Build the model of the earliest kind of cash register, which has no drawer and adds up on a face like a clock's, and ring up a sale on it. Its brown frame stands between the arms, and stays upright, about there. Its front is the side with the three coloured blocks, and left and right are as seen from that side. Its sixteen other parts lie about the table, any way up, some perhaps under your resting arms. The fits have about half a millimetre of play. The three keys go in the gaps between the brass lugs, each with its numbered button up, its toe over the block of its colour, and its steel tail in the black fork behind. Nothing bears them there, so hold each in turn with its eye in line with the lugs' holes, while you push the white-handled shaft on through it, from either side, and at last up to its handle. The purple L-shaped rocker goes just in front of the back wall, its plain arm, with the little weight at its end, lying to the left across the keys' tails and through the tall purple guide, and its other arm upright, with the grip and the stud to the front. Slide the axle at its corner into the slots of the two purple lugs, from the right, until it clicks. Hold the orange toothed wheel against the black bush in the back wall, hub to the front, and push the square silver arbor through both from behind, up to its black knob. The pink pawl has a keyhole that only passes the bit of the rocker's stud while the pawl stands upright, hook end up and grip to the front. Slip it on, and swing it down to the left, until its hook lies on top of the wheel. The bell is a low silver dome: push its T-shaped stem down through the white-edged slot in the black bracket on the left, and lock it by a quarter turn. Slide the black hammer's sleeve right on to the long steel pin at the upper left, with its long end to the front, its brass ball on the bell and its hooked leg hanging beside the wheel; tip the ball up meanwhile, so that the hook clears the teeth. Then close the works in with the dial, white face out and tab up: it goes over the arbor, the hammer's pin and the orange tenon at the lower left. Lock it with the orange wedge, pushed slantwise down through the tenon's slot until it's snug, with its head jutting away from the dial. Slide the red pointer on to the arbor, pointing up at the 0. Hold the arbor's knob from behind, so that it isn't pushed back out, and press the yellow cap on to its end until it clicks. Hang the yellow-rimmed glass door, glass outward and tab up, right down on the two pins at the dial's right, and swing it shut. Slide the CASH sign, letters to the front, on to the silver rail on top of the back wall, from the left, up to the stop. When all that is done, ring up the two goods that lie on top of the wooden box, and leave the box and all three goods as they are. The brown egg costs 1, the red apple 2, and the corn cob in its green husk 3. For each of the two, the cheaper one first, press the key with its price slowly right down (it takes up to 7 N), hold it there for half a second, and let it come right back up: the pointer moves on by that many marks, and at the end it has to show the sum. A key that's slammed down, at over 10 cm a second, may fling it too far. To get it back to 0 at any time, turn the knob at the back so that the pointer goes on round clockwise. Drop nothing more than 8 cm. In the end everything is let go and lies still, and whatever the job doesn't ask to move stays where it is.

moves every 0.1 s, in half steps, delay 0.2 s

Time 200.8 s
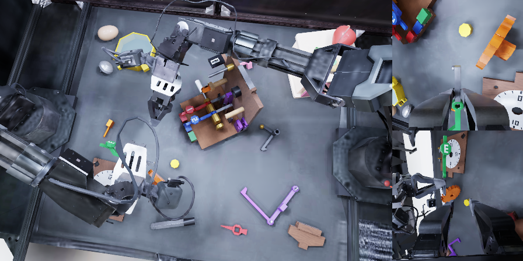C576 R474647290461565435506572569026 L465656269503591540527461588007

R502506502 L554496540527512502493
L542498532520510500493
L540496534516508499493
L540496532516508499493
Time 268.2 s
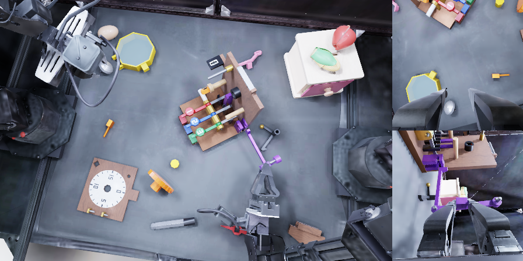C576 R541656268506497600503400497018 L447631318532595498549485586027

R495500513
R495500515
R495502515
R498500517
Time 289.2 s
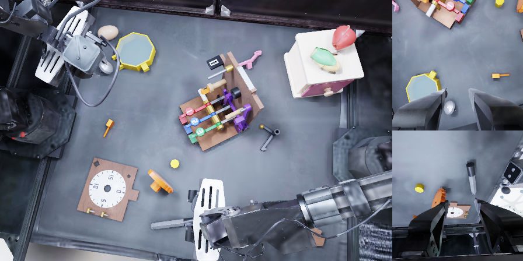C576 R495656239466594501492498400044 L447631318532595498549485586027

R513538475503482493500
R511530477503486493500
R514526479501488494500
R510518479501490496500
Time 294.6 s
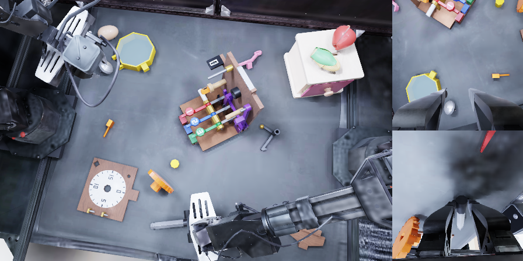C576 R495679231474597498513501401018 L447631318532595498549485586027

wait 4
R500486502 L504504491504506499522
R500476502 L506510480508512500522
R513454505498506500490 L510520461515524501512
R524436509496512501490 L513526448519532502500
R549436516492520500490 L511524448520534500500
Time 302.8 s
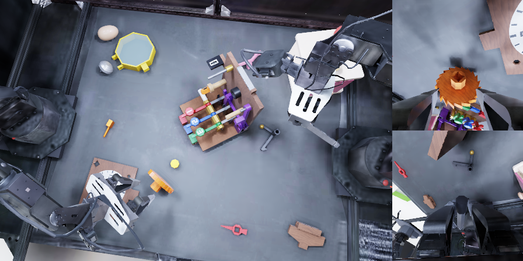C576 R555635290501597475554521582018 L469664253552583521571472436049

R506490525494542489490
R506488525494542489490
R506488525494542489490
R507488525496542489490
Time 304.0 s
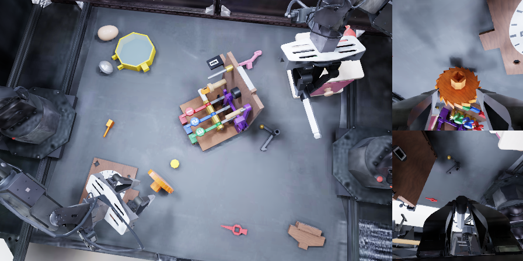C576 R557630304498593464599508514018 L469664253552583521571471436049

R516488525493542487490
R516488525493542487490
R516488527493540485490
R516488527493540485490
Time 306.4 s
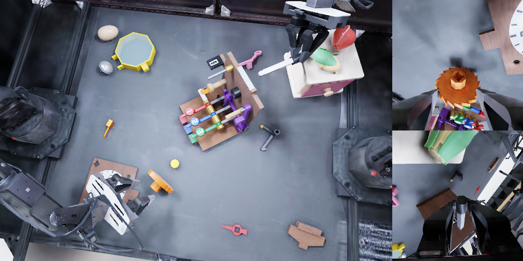C576 R559639327497575434536439429018 L469664253552583521571471436049

R485518487492496491490
R489512488494496493490
R494504489497496495490
R496502489497496495490
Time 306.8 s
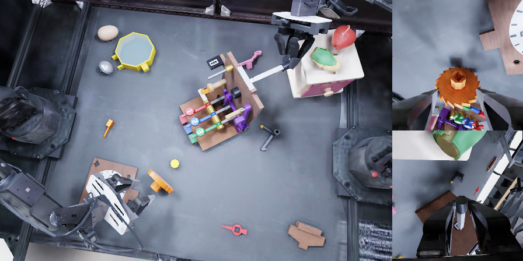C576 R556645326503571430534434434018 L469664253552583521571471436049

R496502489497496495490
R494502489497496495490
R494502489497498495490
R496502489497498495490
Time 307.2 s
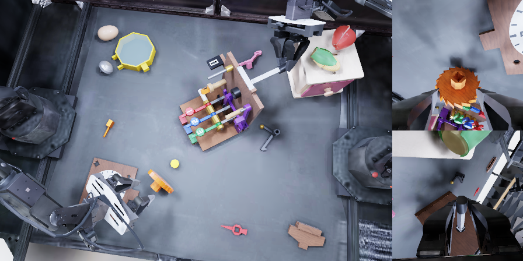C576 R554647325505570429533431435018 L469664253552583521571471436049

R498498490
R500496492
R500492492
R500490492
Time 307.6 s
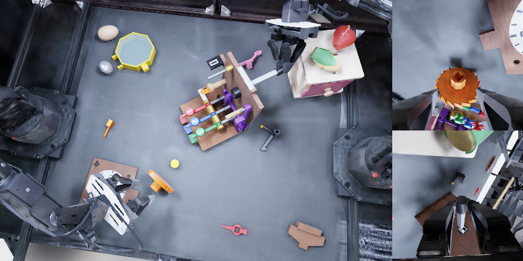C576 R554648325506568427532430436018 L469664253552583521571471436049

R500490492
R500492492
R501492494
R501492496
R502494498
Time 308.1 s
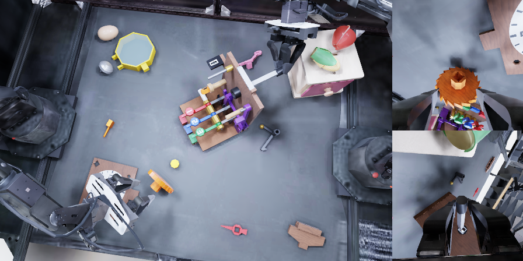C576 R553648324507568427532429437018 L469664253552583521571471436049

R502494500
R502496498
hold
hold
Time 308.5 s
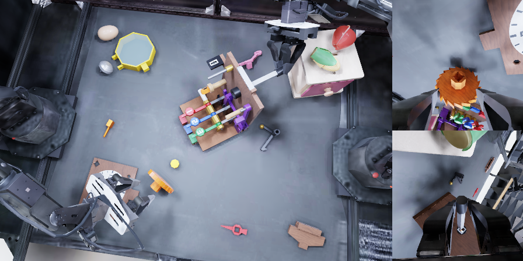C576 R553648324507568427532429437018 L469664253552583521571471436049

hold
hold
hold
R498502498
R495502495501500504490
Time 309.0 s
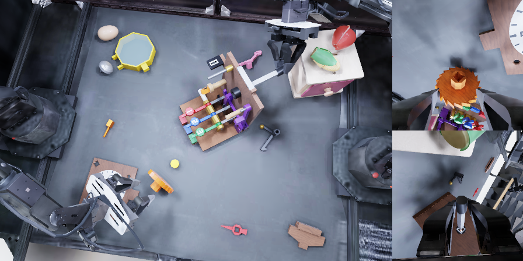C576 R554647324507568427532430437018 L469664253552583521571471436049

R491502496
R489498494
R489500496
R489500496
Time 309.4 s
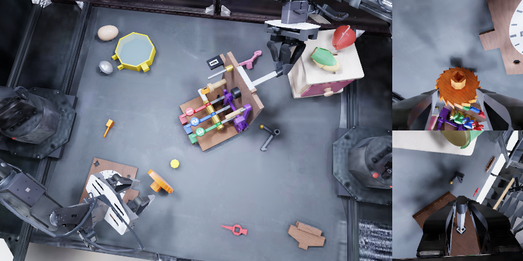C576 R553648323507569428533430436018 L469664253552583521571471436049

R489500496
R487500495
R487500495
R487500497
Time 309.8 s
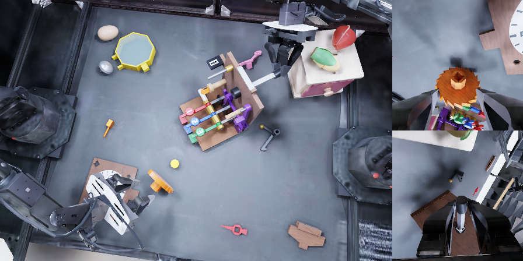C576 R551648322507569428533430436018 L469664253552583521571471436049

R489500496
R491498498
R492500500
R491500498
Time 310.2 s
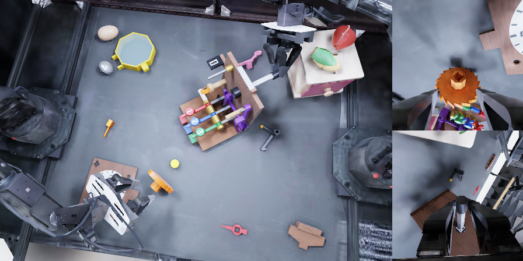C576 R551648322506569428533430436018 L469664253552583521571471436049

R492500500
R491500498
R494500499
R494500499
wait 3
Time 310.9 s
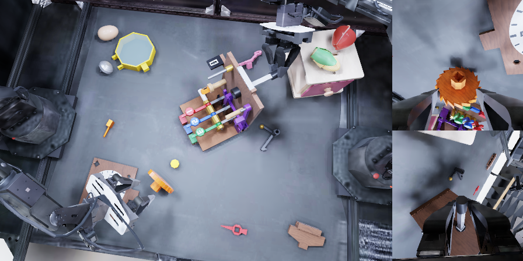C576 R550647322506569428533431436018 L469664253552583521571471436049

hold
L504506501
L507514503
L516524509502504500500
L519534512
L514532515
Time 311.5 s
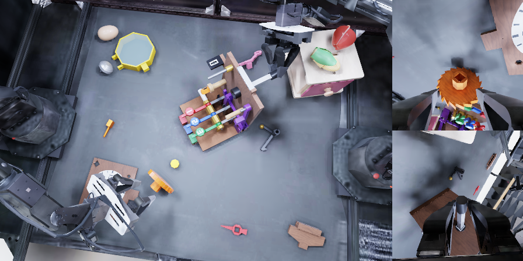C576 R549647322506569428533431436018 L470664252553582520570471435049

L509530514502500502500
L507528513
L507528513
L503524514
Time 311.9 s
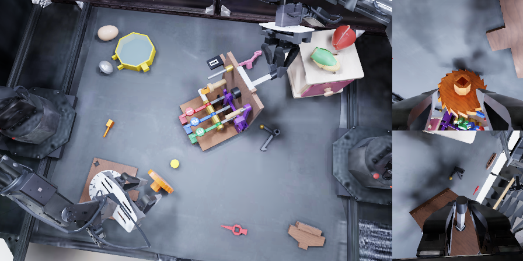C576 R549647322506569428533431436018 L473667253554582519569470434049

L503524512
L504524511
L506524511
L504520511
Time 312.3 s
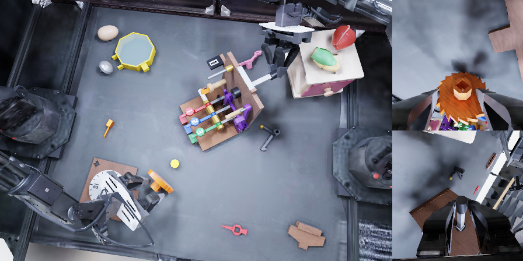C576 R549647322506569428533431436018 L474670254554582519569470434049

L500516510
L498512509
L497512507
L498510509
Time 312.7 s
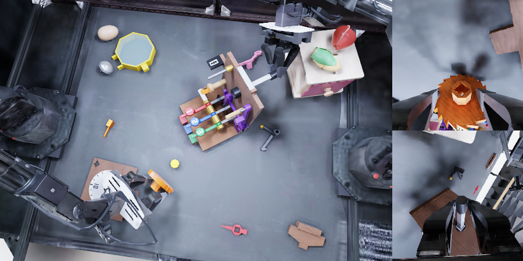C576 R549647322506569428533431436018 L475672254554582520569471433049

L496510509
L497508507
L497506505502500502462
L497506503502500502462
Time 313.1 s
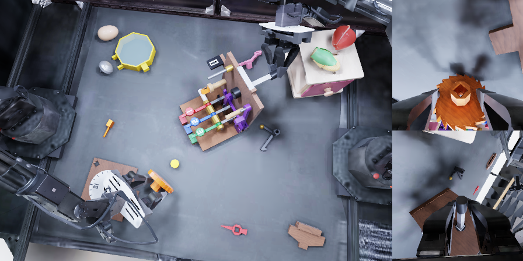C576 R549647322506569428533431436018 L475672255553582520569471434049

L500500502500500502475
L500500500500500500489
L500498500500500500489
L500500500500500500489
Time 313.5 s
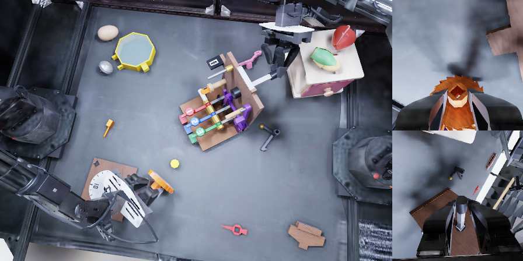C576 R549647322506569428533431436018 L475673255553582521569472433023

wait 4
L500488502
L500476500
L501450504497500497490
L504426501494504489490
L503408512487510478490
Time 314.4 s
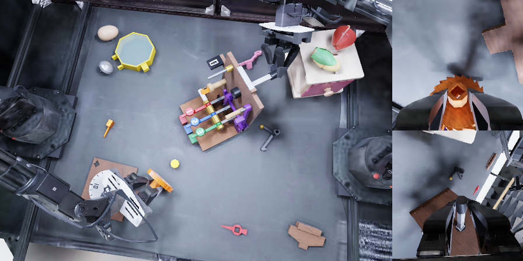C576 R549647322506569428533431436018 L474672256552583522570474433023

L497404523483514471490
L494402528480516465490
L492400530480518463490
L492402530478520464490
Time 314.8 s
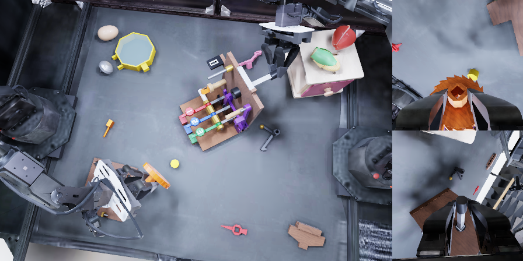C576 R549647322506569428533431436018 L474658259562577513562461432023

L494404530480518463490
L504406530478516464490
L512412526478516466490
L522420524481516471490
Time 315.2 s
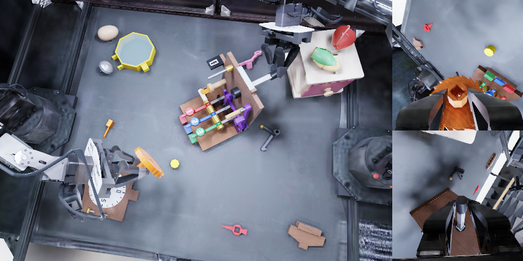C576 R549647322506569428533431436018 L473641265578562497545441433023

L527426523486514474490
L535440519491514479490
L539448518494514483490
L551460520497514488490
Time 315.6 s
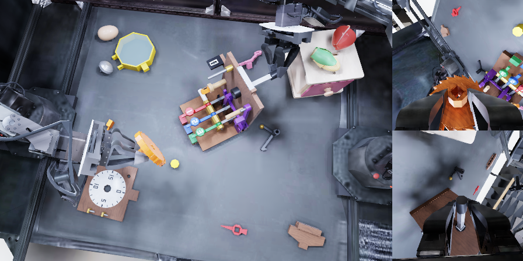C576 R549647322506569428533431436018 L477627270587547484528427437023

L563464519500512490490
L575484527502508498490
L578498528502508500490
L566502522498506500490
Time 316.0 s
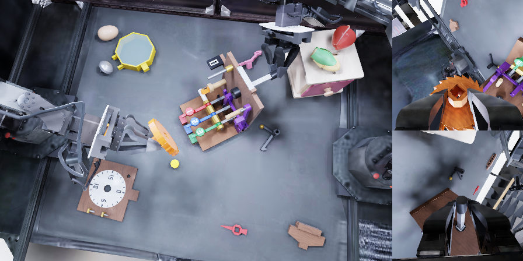C576 R549647322506569428533431436018 L485623275588543478519426435023

L561512528495504505490
L564520529498504509490
L567526537500504510490
L548512524501504506490
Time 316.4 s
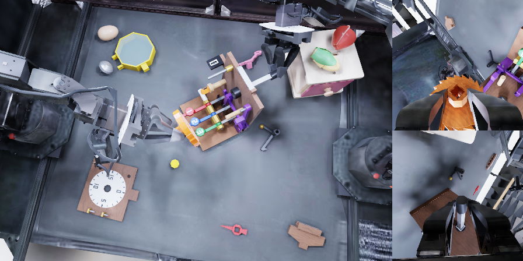C576 R549647322506569428533431436018 L496626280585546475520428434023

L543516528499504506490
L546524533497504507490
L552534544498502511490
L550536553498502511490
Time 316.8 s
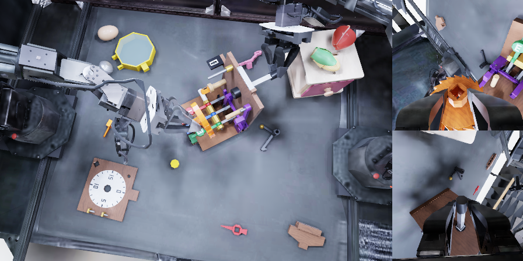C576 R549647322506569428533431436018 L503632286582552474523430433023

L543534546498502511490
L534530544498502509490
L526516527
L524512524497502503490
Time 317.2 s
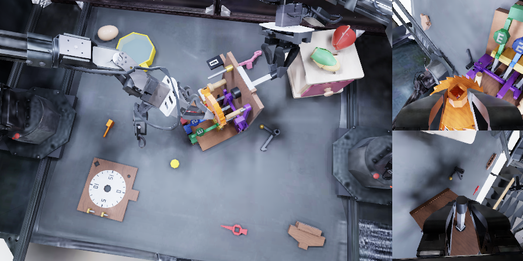C576 R549647322506569428533431436018 L509641295577558473528432433023

L520508518497502503490
L518506519
L516502519498500502490
L516500515
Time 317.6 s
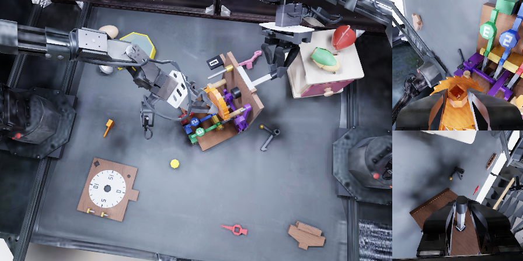C576 R549647322506569428533431436018 L511646300574561472530432433023

L515494511
L515494511498498498490
L514494509
L514494509498500498490
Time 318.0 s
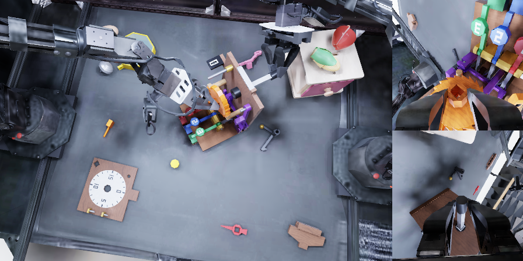C576 R549647322506569428533431436018 L512648302572563471532433433023

L514494507
L511490506
L511486502
L510482500
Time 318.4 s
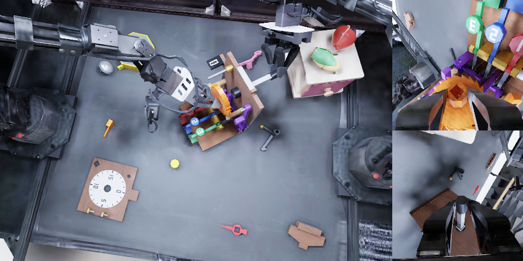C576 R549647322506569428533431436018 L513650304572564471533433433023

L510486500
L512486497
L512482497
L508488498
L506492499
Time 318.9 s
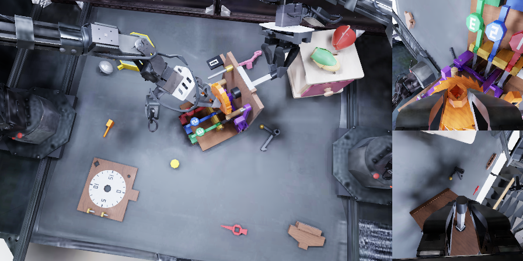C576 R549647322506569428533431436018 L513650304572563471532433434023

hold
L502496500
hold
hold
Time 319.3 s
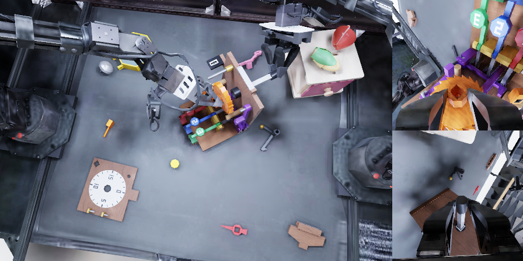C576 R549647322506569428533431436018 L514648304573562471532432434023

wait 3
R496500499 L506500501
R493502495 L511500504
R493500495 L511500504
R489500494 L511500506
R487500495 L511500506500502500490
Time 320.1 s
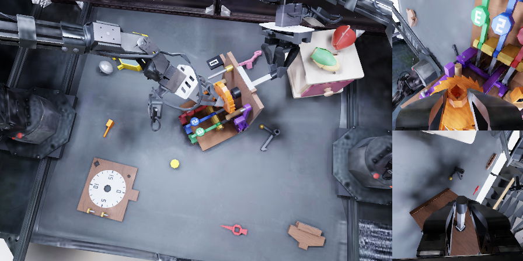C576 R549647322506569428533431436018 L515648304573562471532432434023

R486500493502500502490 L511502506
R484502493 L512500508
R482500494 L513498514502500500490
R486500493 L511500514
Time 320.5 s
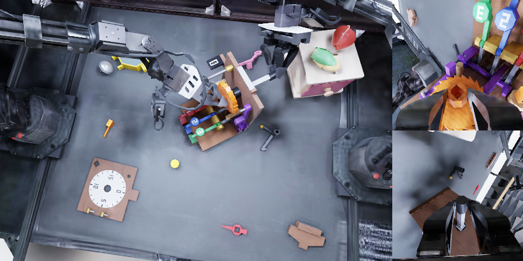C576 R548648321506569428534431436018 L517648304572562470531432433023

R489500494 L506500509
R491500496 L504500507
R491500496 L501500506
R491500498 L501500506
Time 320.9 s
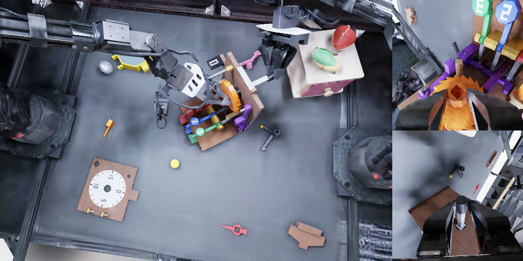C576 R547648321505569428534431436018 L519649305572562470530432433023

R494500499 L501498506
L501498506
L501496506
hold
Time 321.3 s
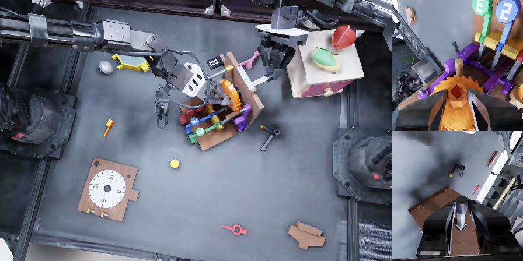C576 R547648320506569428534431436018 L519649305572562470530432433023

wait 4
L499498504
L499498506
L499498506
L501496506
hold
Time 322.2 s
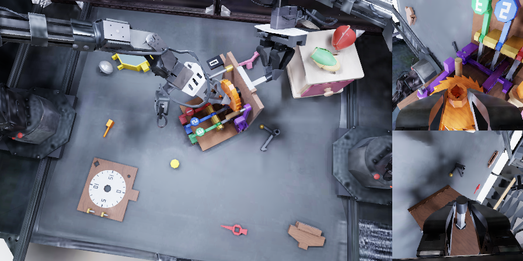C576 R546648320506570429534431436018 L519648306572563470530432433023

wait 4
L501496504
R498500498 L500496502
R493500495
R489500494500500502490 L501494504
R486502493 L500496502
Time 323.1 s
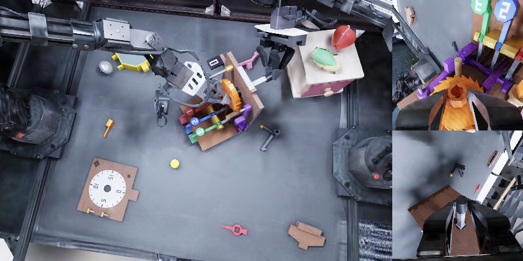C576 R546648320506570429534431436018 L519648306572563470531432433023

R486500491
R486500491
R486500491 L500496502
R483500489
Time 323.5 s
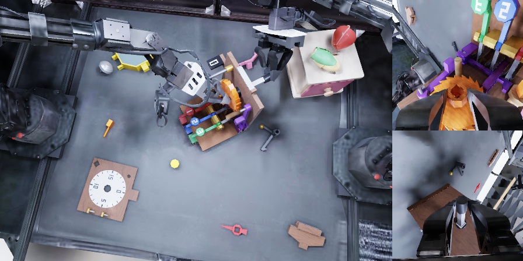C576 R545648320505570429534431436018 L519648306572563470531432433023

R483500489
R484500491 L501498504
R486500491
R486500491
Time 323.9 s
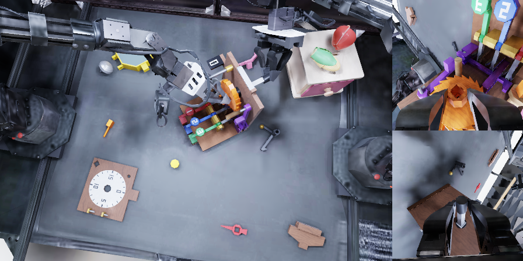C576 R545648319506570429533431435018 L519648306572563470531432433023

R488500490
R488500492
R490502492
R490500494
R490500494
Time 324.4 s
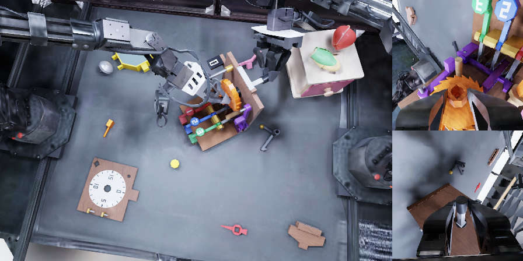C576 R544648319505570429533431435018 L519648306572562470530432433023

R490498494
R492500493
R492500493
hold
R504498499
hold
hold
hold
R504500501
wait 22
R493498495
R482498492
R475498487
R468498484
R458500478502500502490
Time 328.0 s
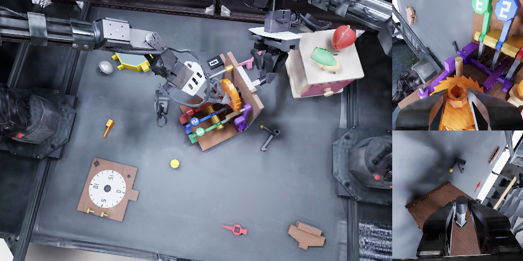C576 R543648318505570429533431435018 L519648306572562470530432433023

R450500476
R445500473
R442500470501498506490
R444502469499496506490
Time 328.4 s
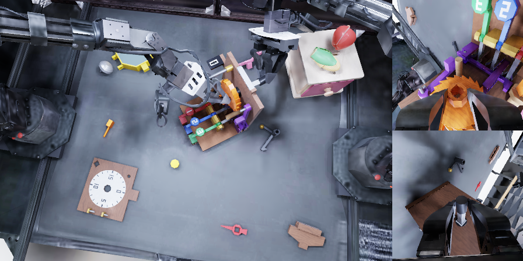C576 R542647318506570429531431435018 L519648306572563470530433432023

R447502471499496506490
R445502471501498506490
R449500472501498506490
R448502468
